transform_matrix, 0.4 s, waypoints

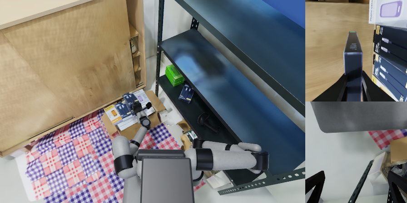R 77 -225 441, -43 -1 -90, 89 -15 -43, 89. L 548 190 372, 83 42 -38, -33 -18 -93, 17. Camera -174 29 1640, 51 1 -86, 3 -100 1
right matrix: 0.127 0.893 -0.432 0.077 0.989 -0.147 -0.012 -0.225 -0.074 -0.426 -0.902 0.441; gripper: 0.089
left matrix: 0.453 -0.330 0.828 0.548 -0.892 -0.179 0.416 0.190 0.011 -0.927 -0.375 0.372; gripper: 0.017

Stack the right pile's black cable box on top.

right matrix: 0.127 0.892 -0.434 0.077 0.989 -0.147 -0.012 -0.225 -0.074 -0.427 -0.901 0.441
left matrix: 0.074 -0.363 0.929 0.539 -0.997 -0.036 0.066 0.082 0.010 -0.931 -0.365 0.453; gripper: 0.011
